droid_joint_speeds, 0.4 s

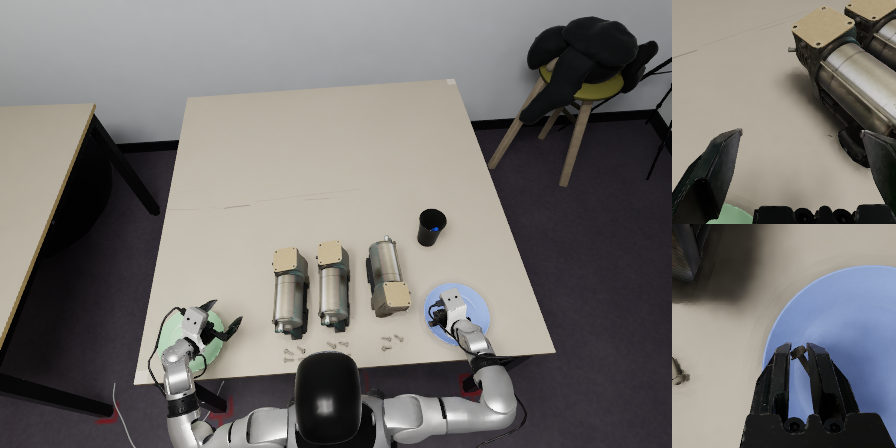R joints 4 -90 7 -4 79 25 17, 275 -299 64, 63 19 -76, 28 -96 -1, 10. L joints 3 67 38 -7 -49 37 -53, 290 265 168, 76 -54 -35, -57 -82 2, 81. Camera -86 -8 1174, 52 -2 -85, -7 -100 -2

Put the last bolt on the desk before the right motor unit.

[0.56, -0.07, -0.18, -0.51, -0.19, -0.36, -0.07, 1.00, 0.00, 0.00, 0.00, 0.00, 0.00, 0.00, 0.00, 0.00]
